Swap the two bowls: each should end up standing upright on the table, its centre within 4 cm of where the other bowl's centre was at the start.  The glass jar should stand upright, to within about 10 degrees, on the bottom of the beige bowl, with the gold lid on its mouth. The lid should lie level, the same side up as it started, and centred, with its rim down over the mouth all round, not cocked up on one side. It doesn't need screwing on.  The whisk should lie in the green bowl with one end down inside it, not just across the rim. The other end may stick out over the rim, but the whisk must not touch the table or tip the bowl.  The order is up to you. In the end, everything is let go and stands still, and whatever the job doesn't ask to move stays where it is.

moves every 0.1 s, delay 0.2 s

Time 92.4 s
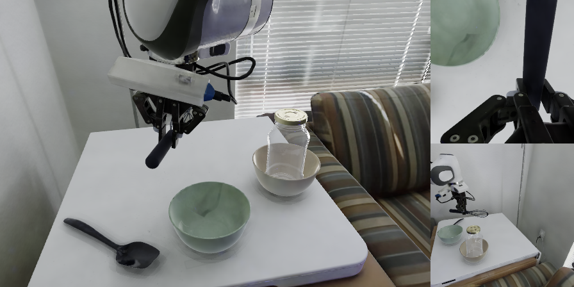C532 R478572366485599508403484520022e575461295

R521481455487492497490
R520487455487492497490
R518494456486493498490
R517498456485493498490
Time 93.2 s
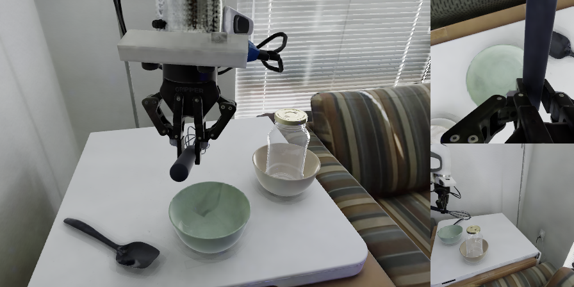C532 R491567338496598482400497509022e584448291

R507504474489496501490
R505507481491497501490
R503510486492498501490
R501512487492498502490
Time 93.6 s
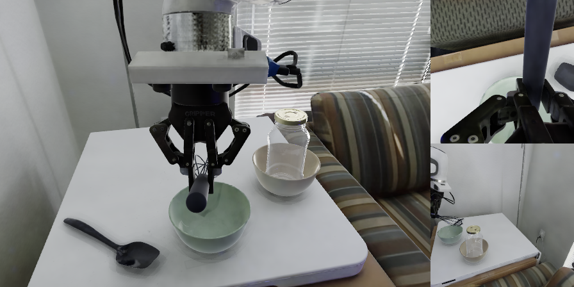C532 R496571328500596473400501504022e584447291

R498509492493498502490
R495510498495499503490
R492511502496500503490
R491512504497500503490
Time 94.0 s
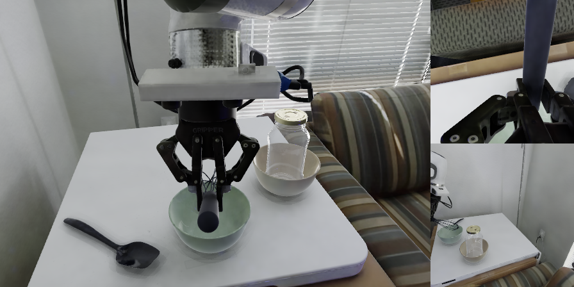C532 R498575323502595469400502502022e584447292

R490513505497500503490
R489513506497500503490
R487513507498501504490
R486512508498501504490
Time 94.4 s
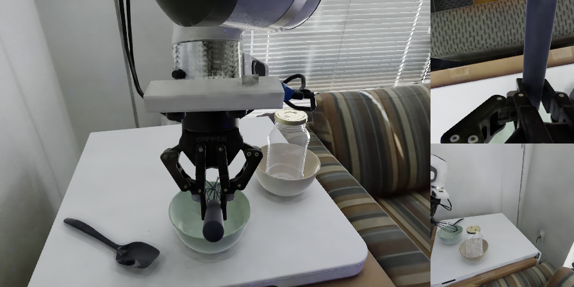C532 R500578322503595467400504501022e583448292

R485511508498501504490
R485508508498501504490
R485505508499501504490
R484503509499501505490
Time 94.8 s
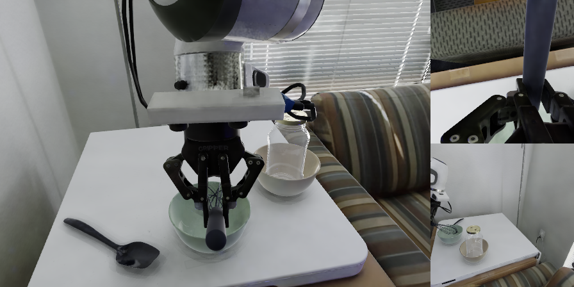C532 R500581322503594467400504502022e582449292

R484502509499501505490
R485502509499501504490
R485502508499501504490
R487502508499500503490
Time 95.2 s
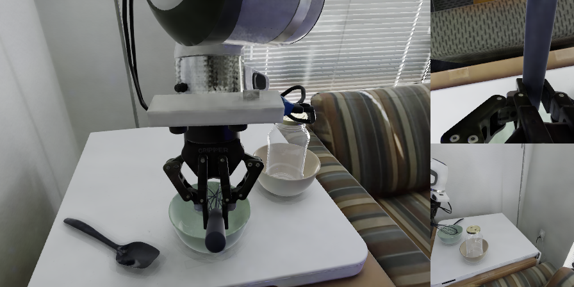C532 R499581322502594467400503502022e582450293

R489503506
R493502504
R496502501
hold
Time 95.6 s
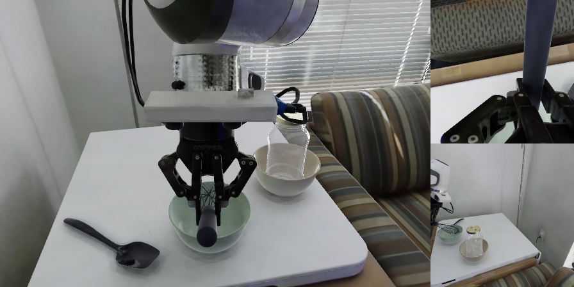C532 R496581324499594466400500502022e581451294

R500499498
R502498498
R502498499
R503498499
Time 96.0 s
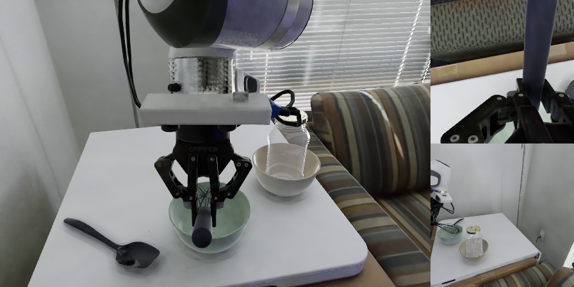C532 R495582324499594466400500502022e581452294

R503498499
R503498499
R503498499
R503498499
R502498499
R502498500
R502498500
R502498500
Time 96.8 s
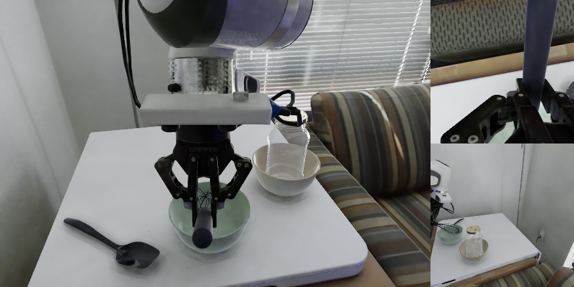C532 R496582324500594466400500502022e581452294

R502498500
R502499500
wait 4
R502507500
R501511500
R500513500
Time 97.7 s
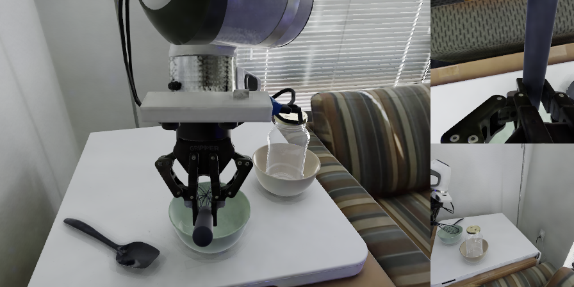C532 R496582324500594466400500502022e581452294

R498515501
R496517502
R495518502
R494518503
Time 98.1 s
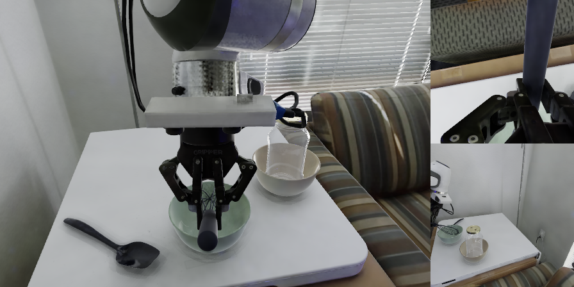C532 R498583323501594465400502502022e581452294

R492519503
R491517503
R490514503501500503490
R490511502501500503490
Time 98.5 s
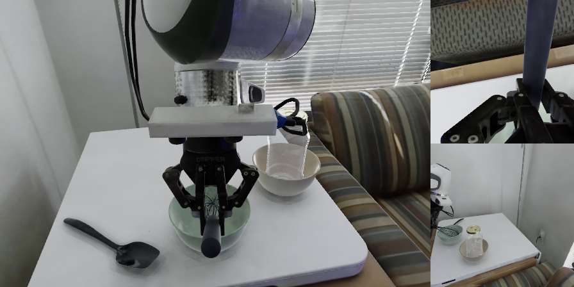C532 R499586323502594465400503502022e580453295

R489509502501500503490
R489508502500500503490
R489508502500500503528
R490507501500500503528
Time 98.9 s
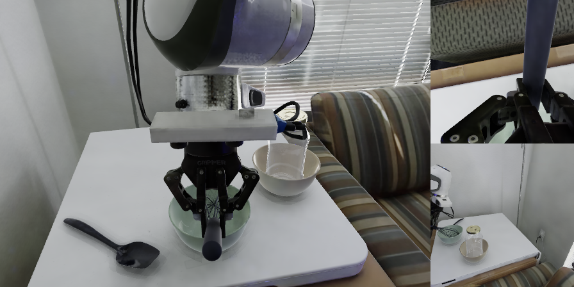C532 R499587323502594466400503502022e579454295

R492505502500500502528
R495503502500500501520
R497501502500500501511
hold
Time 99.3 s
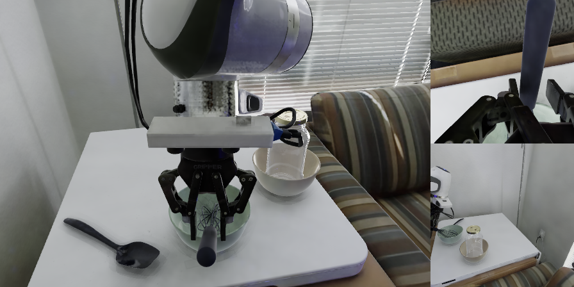C532 R496589323500594466400500502048e579455295

hold
hold
hold
hold
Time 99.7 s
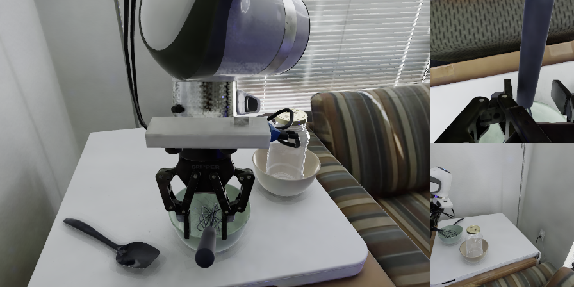C532 R496589324499594466400500502050e579456295

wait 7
R502478506
R502457512
R502436512
R505422509
